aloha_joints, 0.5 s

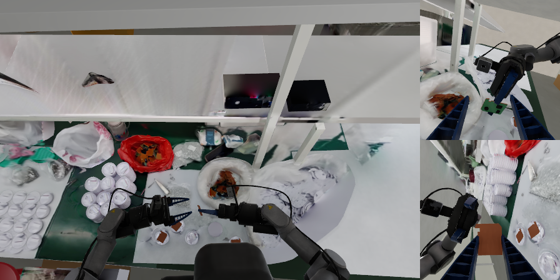R joints -24 -41 42 -89 48 -40 69, 339 42 175, 17 97 -17, 15 -19 -97, 31. L joints -16 49 -30 -80 -26 -64 12, 350 100 217, 22 -98 3, -95 -20 26, 57. Camera 72 7 1299, 47 0 -88, -3 -100 -1
[-0.284, 0.851, -0.519, -1.388, -0.457, -1.125, 0.205, 0.56, -0.425, -0.724, 0.729, -1.560, 0.841, -0.699, 1.201, 0.30]

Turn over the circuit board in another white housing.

[-0.122, 0.997, -0.446, -1.533, -0.315, -1.115, -0.100, 0.57, -0.630, -0.842, 0.996, -1.729, 1.193, -0.512, 1.406, 0.20]
